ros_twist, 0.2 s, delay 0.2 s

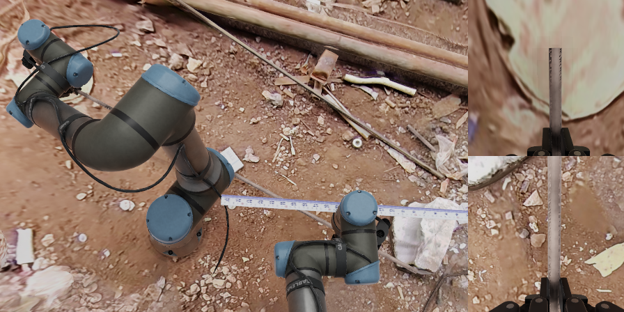R 360 23 129, 3 -7 -100, -89 -46 0, 12. L -30 781 72, 3 -6 -100, 89 45 0, 12. Camera 9 -2 1608, 15 23 -96, 84 -55 0

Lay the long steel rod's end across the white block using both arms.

right_twist: {linear: {x: 0.188, y: -0.057, z: -0.013}, angular: {x: -0.03, y: -0.01, z: 0.29}}
right_gripper: {position: 0.001}
left_twist: {linear: {x: -0.012, y: -0.196, z: -0.041}, angular: {x: -0.02, y: -0.02, z: 0.28}}
left_gripper: {position: 0.000}
